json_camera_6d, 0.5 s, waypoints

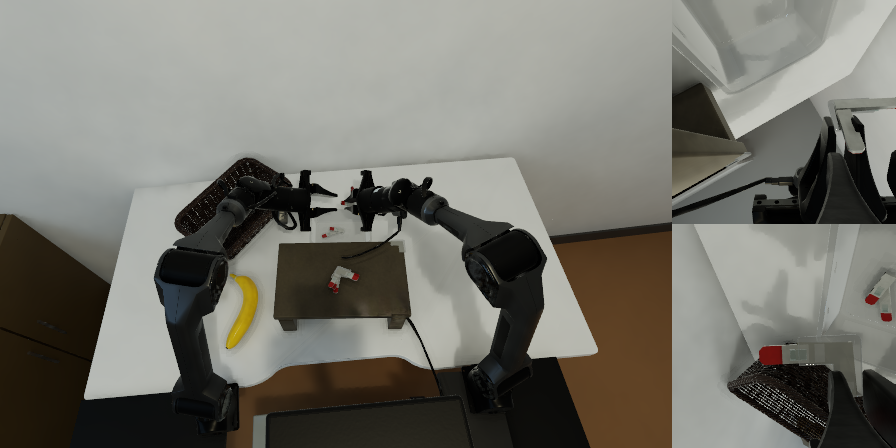R 36 -51 953, -51 5 86, -1 100 -7, 14. L -13 -53 927, 85 3 53, -1 -100 6, 29. Camera 924, -2 -52 -85
{"right": {"position": [0.036, -0.051, 0.953], "rotation": [0.857, 0.039, 0.513, -0.005, 0.998, -0.067], "gripper": 0.014}, "left": {"position": [-0.013, -0.053, 0.927], "rotation": [-0.530, 0.055, 0.846, -0.006, -0.998, 0.061], "gripper": 0.029}}

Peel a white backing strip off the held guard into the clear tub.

{"right": {"position": [0.037, -0.051, 0.953], "rotation": [0.858, 0.037, 0.512, -0.003, 0.998, -0.066], "gripper": 0.000}, "left": {"position": [0.002, -0.054, 0.936], "rotation": [-0.532, 0.056, 0.845, 0.006, -0.998, 0.070], "gripper": 0.030}}
